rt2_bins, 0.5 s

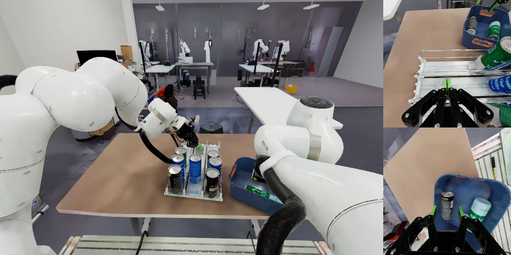R 329 -337 116, 29 -15 -95, -87 37 -32, 63. L 552 -16 69, -8 -70 -71, -99 11 0, 1. Camera -155 7 569, 88 3 -47, 3 -100 -1

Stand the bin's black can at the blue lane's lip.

0 128 124 126 132 129 123 65 128 128 128 128 128 128 255
